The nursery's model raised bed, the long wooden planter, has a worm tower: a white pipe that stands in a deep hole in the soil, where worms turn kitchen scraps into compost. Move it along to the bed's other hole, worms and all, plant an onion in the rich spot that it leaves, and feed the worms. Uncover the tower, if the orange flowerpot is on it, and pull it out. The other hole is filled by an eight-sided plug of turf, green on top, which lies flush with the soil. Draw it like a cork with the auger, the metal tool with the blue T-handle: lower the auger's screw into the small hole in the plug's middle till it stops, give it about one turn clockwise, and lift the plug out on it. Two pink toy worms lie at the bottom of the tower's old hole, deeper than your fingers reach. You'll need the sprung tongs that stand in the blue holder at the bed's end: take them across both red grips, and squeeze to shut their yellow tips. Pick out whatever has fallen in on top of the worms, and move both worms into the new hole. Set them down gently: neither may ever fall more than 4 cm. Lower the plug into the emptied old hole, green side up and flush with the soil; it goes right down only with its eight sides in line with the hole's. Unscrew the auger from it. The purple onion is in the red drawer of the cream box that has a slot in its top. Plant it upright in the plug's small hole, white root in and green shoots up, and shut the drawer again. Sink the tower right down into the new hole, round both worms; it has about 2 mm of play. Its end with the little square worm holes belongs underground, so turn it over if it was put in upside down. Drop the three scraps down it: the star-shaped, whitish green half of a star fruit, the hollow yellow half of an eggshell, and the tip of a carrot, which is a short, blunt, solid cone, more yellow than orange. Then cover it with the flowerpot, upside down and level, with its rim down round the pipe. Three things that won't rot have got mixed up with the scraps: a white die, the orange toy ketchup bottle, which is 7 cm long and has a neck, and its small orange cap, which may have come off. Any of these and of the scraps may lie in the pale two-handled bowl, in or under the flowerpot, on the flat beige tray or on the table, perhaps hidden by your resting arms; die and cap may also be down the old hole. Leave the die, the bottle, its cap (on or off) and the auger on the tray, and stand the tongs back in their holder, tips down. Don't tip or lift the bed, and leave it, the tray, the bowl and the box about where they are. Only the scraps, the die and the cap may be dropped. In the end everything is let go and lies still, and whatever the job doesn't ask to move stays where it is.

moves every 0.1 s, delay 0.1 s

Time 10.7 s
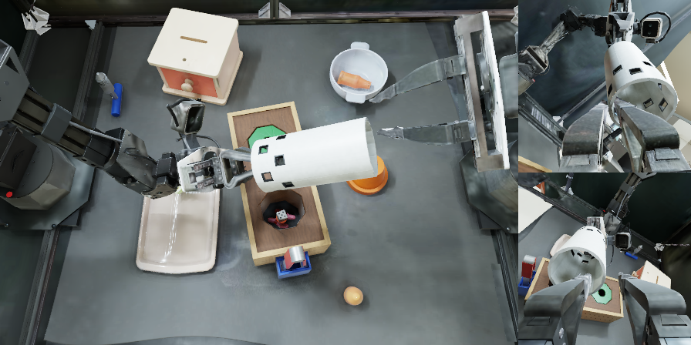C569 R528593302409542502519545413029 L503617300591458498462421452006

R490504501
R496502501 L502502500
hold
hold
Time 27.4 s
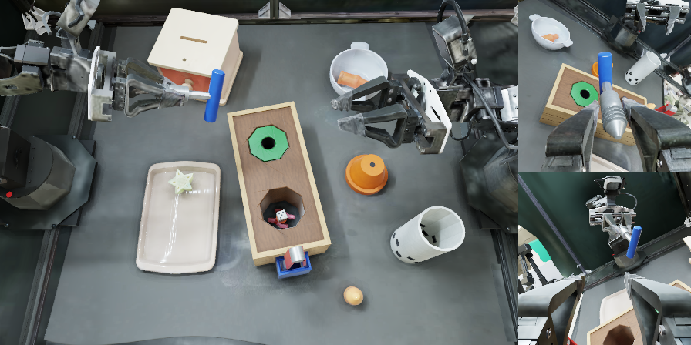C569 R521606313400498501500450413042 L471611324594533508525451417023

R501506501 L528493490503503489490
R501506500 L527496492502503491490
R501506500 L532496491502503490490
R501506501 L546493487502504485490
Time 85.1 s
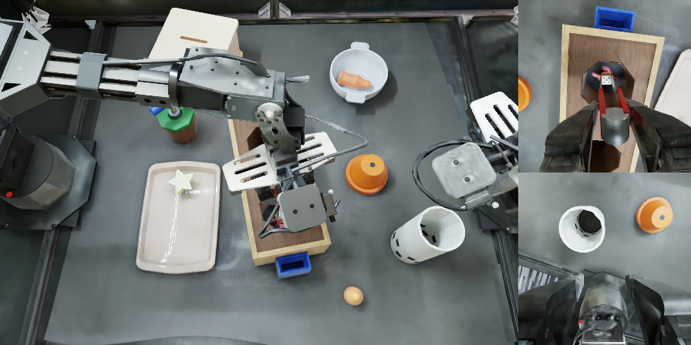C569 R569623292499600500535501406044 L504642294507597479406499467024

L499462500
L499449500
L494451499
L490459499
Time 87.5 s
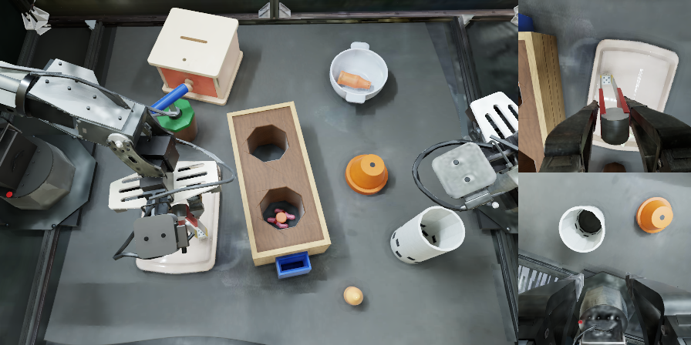C569 R569623292499600500535501406044 L465646287508597477402504481024

L495515500501502505490
L495514501501501505490
L495514500501501504490
L496513500501501504490
L495514500501501504490
L496513501501501504490
L495514500501501504490
L495517500501501504490
L496520501501501504490
L495520500501501504490
L495518500501501505490
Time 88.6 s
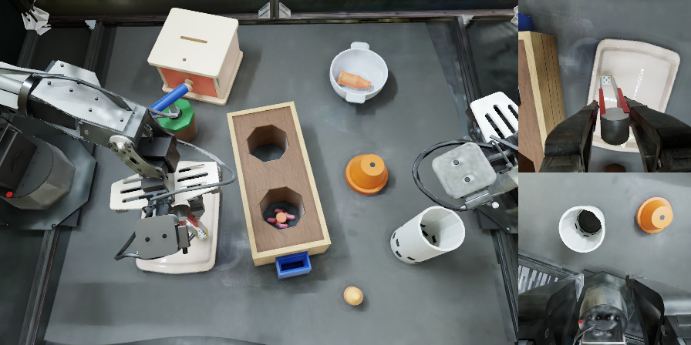C569 R569623292499600500535501406044 L465647287508597477402504481024

L495516500501501505490
L494515500501502505490
L495514500501502504490
L495514500501502504490
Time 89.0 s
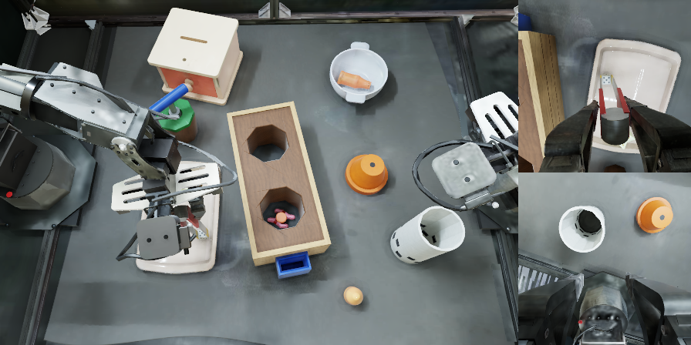C569 R569623292499600500535501406044 L465648287508597477402503481024

L495514500501501504490
L495514501501501504490
L495514500501501504490
L494514500501501505490
L494514500501501505490
L495513500501501504490
L495514500501501504490
L495514500501501504490
L494514500501501505490
L495510500501501504514
L494507500501501505500
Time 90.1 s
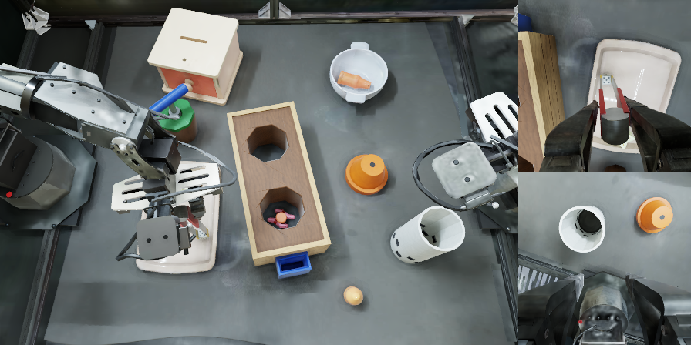C569 R569623292499600500535501406044 L465648287508597477402503481026

L496507500501501504496
L497507500500501503488
L498508500500501503492
L498508500
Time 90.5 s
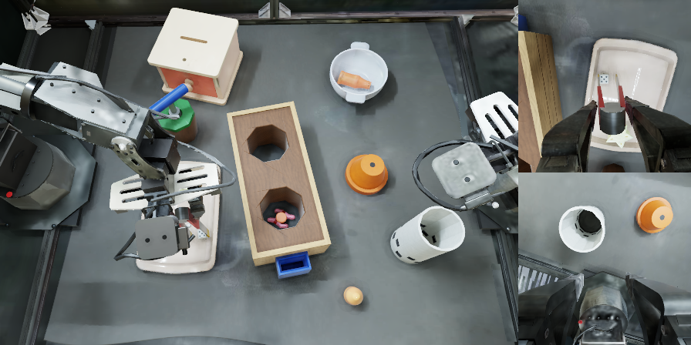C569 R569623292499600500535501406044 L464647287506597477402502482027

L498508500
L498508500
L499508500501501502507
L499508500
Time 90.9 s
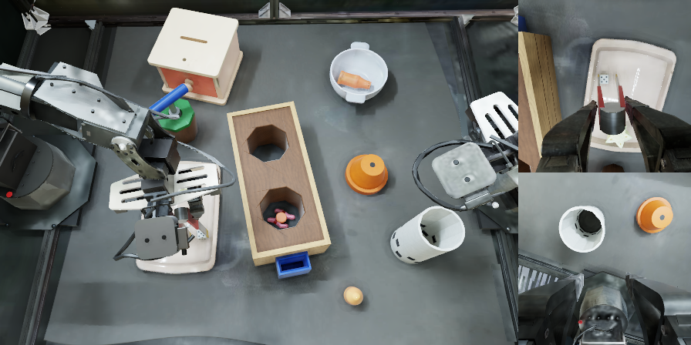C569 R569623292499600500535501406044 L464647286506597477402502482027

L499507500
L499508500
L499508500
L500507501
L499508501
L499508500
L499508500
L499508501
L499508500
L498508500
L499508501
L499508500
L499508501
L499508500
L499507501
L499508500
L498507500
L498506501
L498495501
L498484500
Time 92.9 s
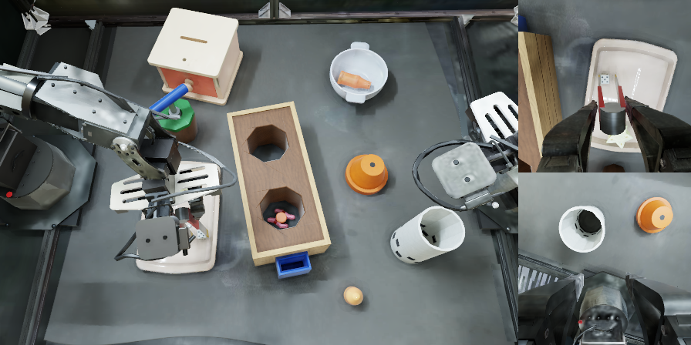C569 R569623292499600500535501406044 L464647287506597477402501482027

L510469503500504501500
L521457504500508500500
L533453507500513500500
L540455511500515500500
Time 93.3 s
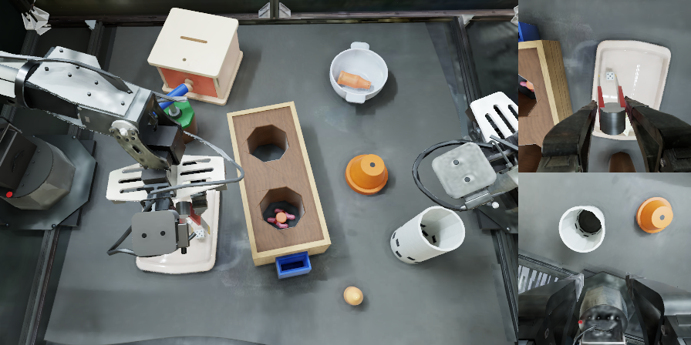C569 R569623292499600500535501406044 L469636286503597477400501490027

L542458513500514500500
L540461512500514500500
L536464511500513500500
L533466509500512500500
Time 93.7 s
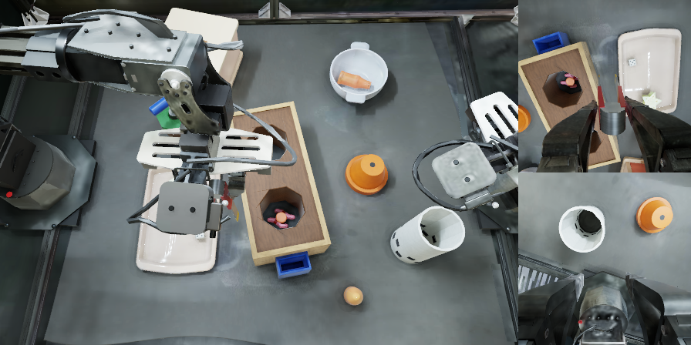C569 R569623292499600500535501406044 L483622289499597477400501509027

L530471509500511500500
L528476509500511500500
L531493510499511500500
L535507511499512499500
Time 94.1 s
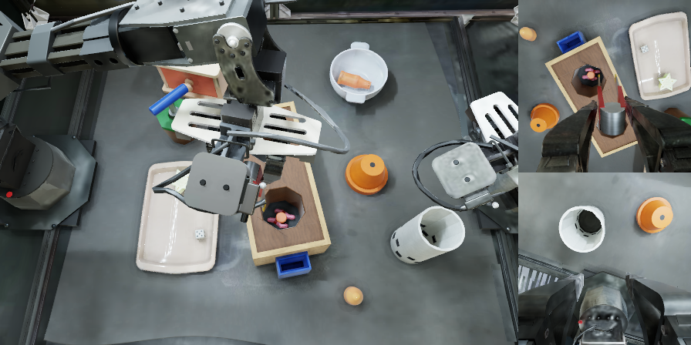C569 R569623292499600500535501406044 L494613291496598478403501524027

L526526509499509500500
L516538507499505500500
L507545504
L503552505
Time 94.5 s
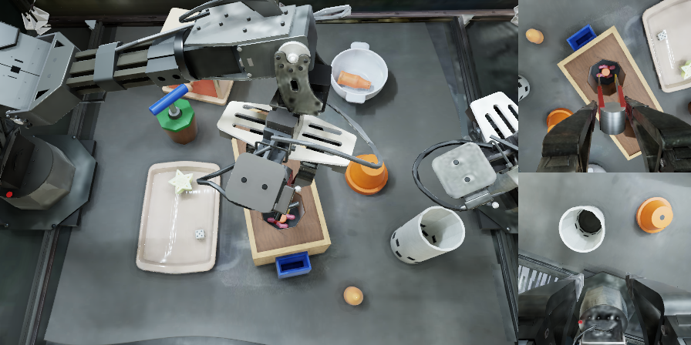C569 R569623292499600500535501406044 L503623292494597478406502535027

L499541505
L497527505
L497508504
L497497505
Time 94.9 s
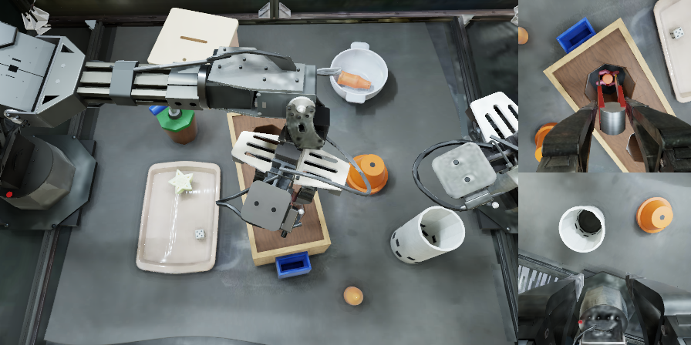C569 R569623292499600500535501406044 L504639292492597478406500535027

L497492505
L498489504
L497490504
L498489504
L498489505
L498490505
L497490504
L497489504
L498490504
L498489504
L497490505
L498489504
L498490505
L498489504
L497491507
L497493508500500497500
L497493508500500497500
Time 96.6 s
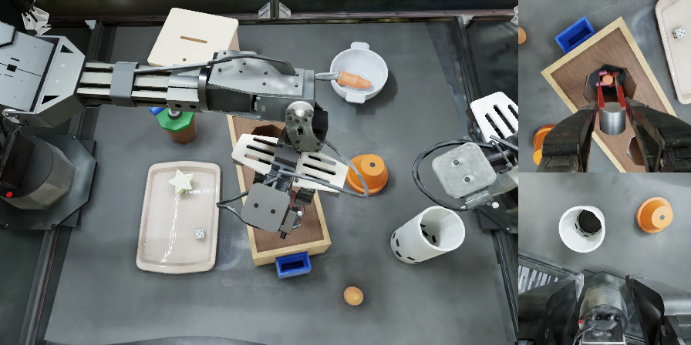C569 R569623292499600500535501406044 L504641292492597478406501535027

L497491507
L497496506
L497500504
L498502504
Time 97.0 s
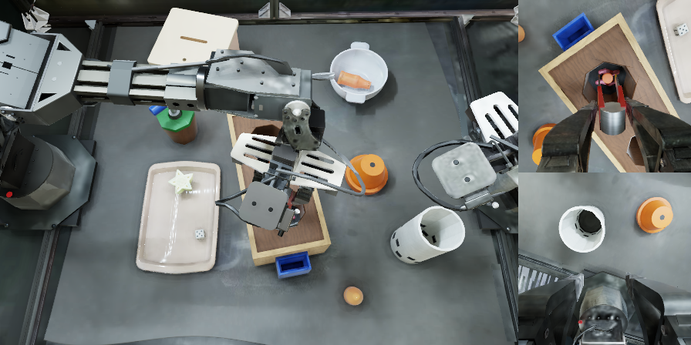C569 R569623292499600500535501406044 L504642293493597478406501535027

L498502503
L497498504
L497496504
L497496503
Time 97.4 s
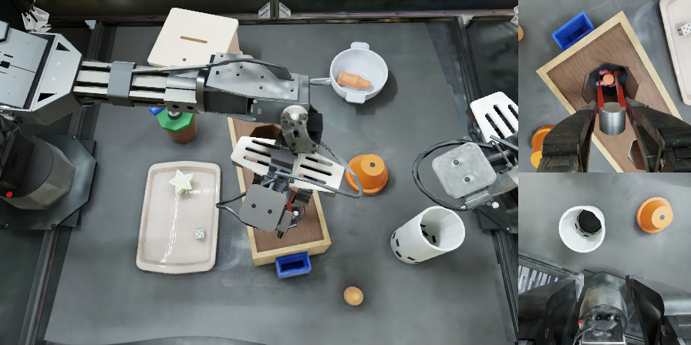C569 R569623292499600500535501406044 L504644293494597478406502535027

L497496503
L498496504
L497496504
L497496504
L497496504
L498496503
L498496504
L497496504
L497496504
L497497504
L497496504500500499490
L497497504
L498496503500500499493
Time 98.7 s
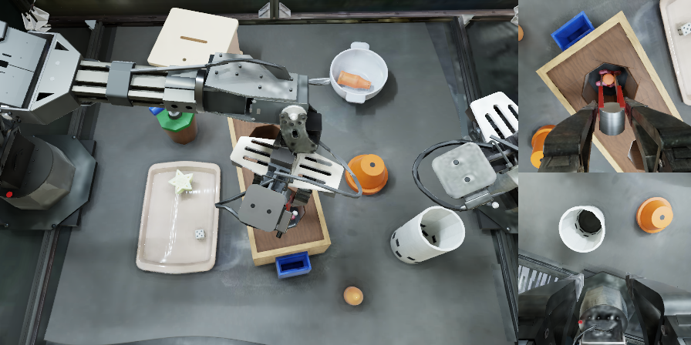C569 R569623292499600500535501406044 L504644293495597478406503535025

L498496504500500500493
L498496503500500499493
L498496504
L498496504
L498496503
L498497504
L498496504
L497496503
L498496504
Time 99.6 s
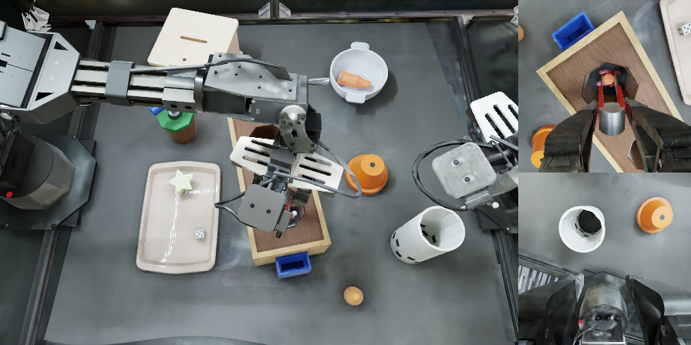C569 R569623292499600500535501406044 L504644293495597478406503535025

L498497503
L498497503
L498496504
L498496504
L498496504
L498497503
L498497504
L498497503
L499496502
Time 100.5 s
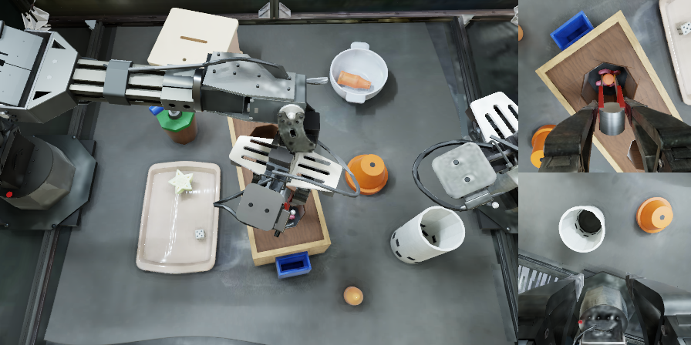C569 R569623292499600500535501406044 L503644293495597478406503535025

L499497502
L500497501
L499497501
L499497501
L500497501
L500497501
L500497502
L499496502
L499497501
L500497501
L499497500
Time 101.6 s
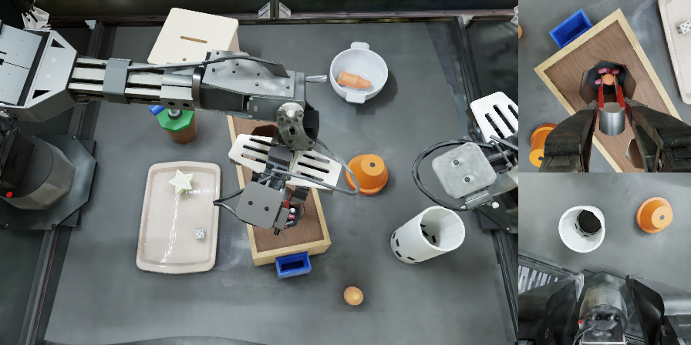C569 R569623292499600500535501406044 L503644294495597478406503535025

L500497500
L500486500
L500474500
L501455500
L502442500
L499441500
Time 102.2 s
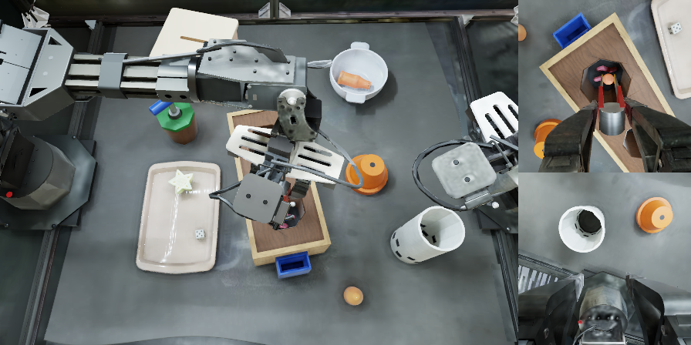C569 R569623292499600500535501406044 L503635294494597478407502536025

L497445499
L485465499
L474484499499501501490
L462494500
